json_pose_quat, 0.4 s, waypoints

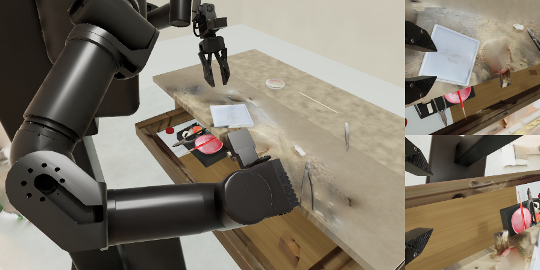R 221 -336 25, -4 54 -84, 99 14 4, 83. L 313 137 111, 8 -52 -85, -99 -11 -3, 41. Camera 34 -772 603, 18 77 -61, 97 -23 0
{"right": {"position": [0.221, -0.336, 0.025], "rotation": [0.196, -0.626, -0.728, -0.199], "gripper": 0.083}, "left": {"position": [0.313, 0.137, 0.111], "rotation": [0.171, 0.715, -0.645, 0.210], "gripper": 0.041}}

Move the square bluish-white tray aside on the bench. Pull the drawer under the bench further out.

{"right": {"position": [0.197, -0.335, 0.009], "rotation": [0.213, -0.551, -0.793, -0.148], "gripper": 0.081}, "left": {"position": [0.305, 0.111, 0.109], "rotation": [0.176, 0.664, -0.707, 0.165], "gripper": 0.034}}
